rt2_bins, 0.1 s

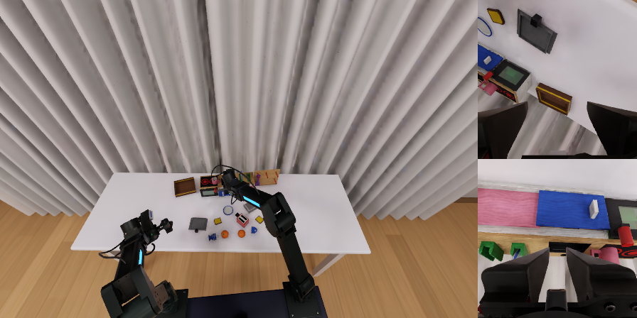R 508 -2 120, 65 8 -75, -14 99 -1, 19. L 285 312 154, 66 -24 -71, -18 87 -46, 67. Camera -112 -5 1016, 68 -4 -73, -6 -100 0

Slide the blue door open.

0 126 133 123 128 131 130 193 128 128 128 128 128 128 47
